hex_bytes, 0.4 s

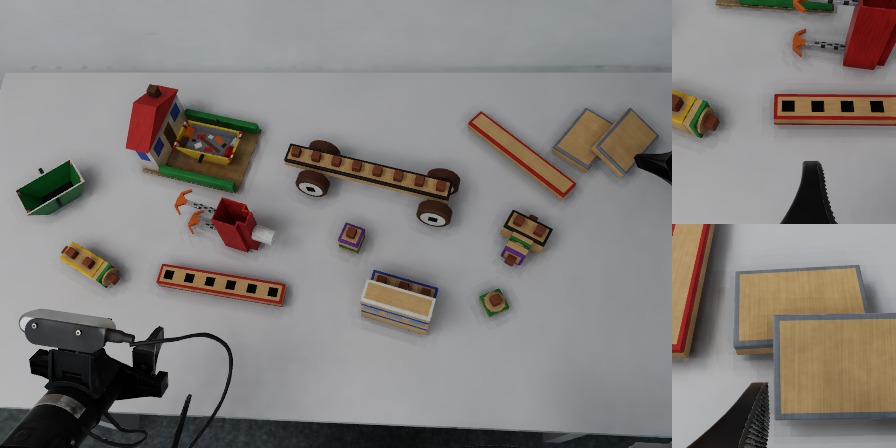R 438 777 482, -53 67 53, 70 -1 72, 99. L -277 677 175, 13 65 75, 98 2 -18, 56. Camera 849, -5 91 41, 100 6 0

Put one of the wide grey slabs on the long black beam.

79A7E885581880B8210078008008008008008006EA
